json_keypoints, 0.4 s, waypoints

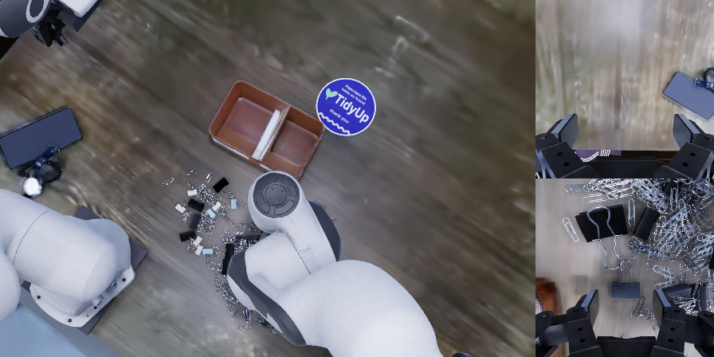R 264 47 60, 0 -1 -100, -99 -13 0, 50. L 325 488 326, -2 2 -100, -100 -1 2, 85. Camera 156 -9 1252, 14 10 -99, 57 -82 0
{"right": {"points": [263.3, 48.3, 180.4, 298.2, 51.7, 60.4, 228.9, 42.4, 60.4]}, "left": {"points": [327.7, 485.6, 446.4, 273.0, 487.7, 327.4, 377.9, 489.0, 325.4]}}

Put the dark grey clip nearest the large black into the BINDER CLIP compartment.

{"right": {"points": [263.9, 54.2, 146.0, 298.4, 58.1, 25.9, 228.9, 49.3, 26.1]}, "left": {"points": [326.3, 485.4, 447.1, 271.9, 487.1, 327.9, 376.8, 488.6, 326.3]}}
